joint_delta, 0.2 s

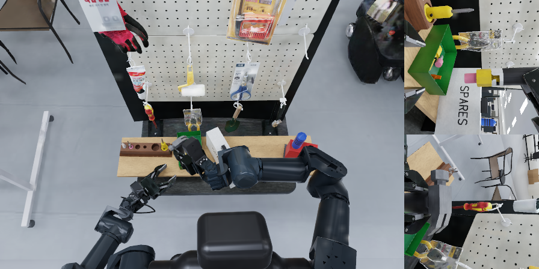R joints -69 -24 80 -119 -96 25 -58, 431 142 371, 68 56 -47, 64 -77 0, 30. L joints 19 48 -19 -99 36 -22 -25, 402 202 196, 68 -73 -5, -73 -68 -1, 57. Camera 15 48 1322, 44 1 -90, -1 -100 -2

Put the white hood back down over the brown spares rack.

R488464480459468504470470 L491518496460499546514501
